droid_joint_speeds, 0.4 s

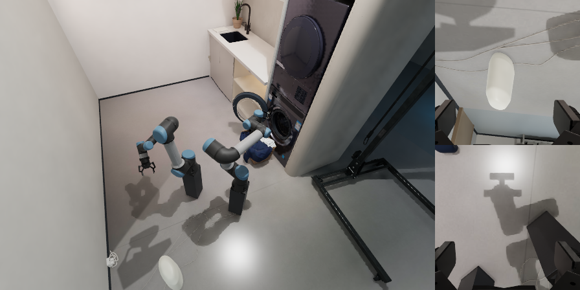R joints -204 -116 117 -89 -90 18, 325 -244 746, -3 1 -100, -66 -75 1, 85. L joints -95 -79 129 -101 -60 26, -235 552 511, -55 -48 -68, 72 -69 -9, 85. Camera -968 -424 2073, 62 25 -74, 38 -93 0

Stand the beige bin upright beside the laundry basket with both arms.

[0.00, 0.00, 0.00, 0.00, 0.00, 0.00, 0.00, 0.85, 0.44, -0.20, -0.47, 0.49, 0.06, 0.00]
